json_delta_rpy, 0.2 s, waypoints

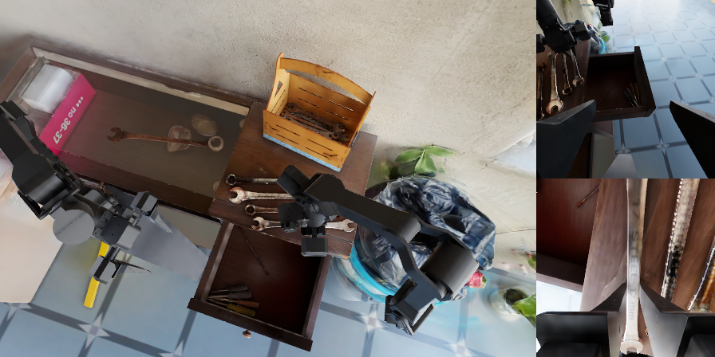R 139 -127 15, -1 -2 -100, 96 29 -2, 11. L -57 174 178, -7 -76 -65, -99 11 -1, 86. Camera -97 -82 881, 35 11 -93, 31 -95 0

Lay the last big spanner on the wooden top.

{"right": {"position": {"x": 0.5, "y": 1.0, "z": 0.0}, "rotation": {"roll": 0.0, "pitch": -0.2, "yaw": 0.6}, "grip": 0.31}, "left": {"position": {"x": -0.6, "y": -6.5, "z": -2.0}, "rotation": {"roll": 1.4, "pitch": 1.5, "yaw": 2.3}, "grip": 0.95}}
